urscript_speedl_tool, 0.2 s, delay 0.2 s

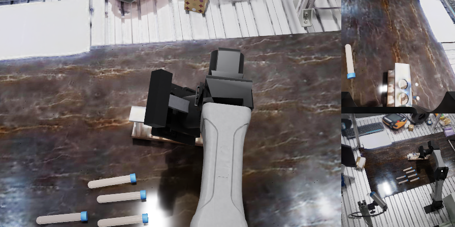R 6 698 388, -66 69 31, 13 -30 95, 51. Camera 805, 0 86 50, 100 0 0

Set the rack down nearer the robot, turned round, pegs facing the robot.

speedl(in_tool([0.000, 0.004, 0.002, 0.01, 0.01, -0.01]), a=5)
rq_move(75)
